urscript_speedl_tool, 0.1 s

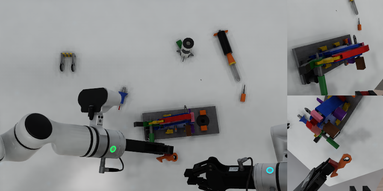R 104 803 16, -86 51 2, 34 60 -72, 15. L 48 821 77, 72 69 -1, 68 -72 -15, 15. Camera 929, 0 97 24, 100 0 0

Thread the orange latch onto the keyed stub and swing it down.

speedl(in_tool([-0.016, 0.000, 0.029, -0.16, -0.13, -0.06]), a=5) # right
rq_move(198) # right
speedl(in_tool([0.023, -0.017, -0.018, 0.33, -0.22, 1.69]), a=5) # left
rq_move(255) # left
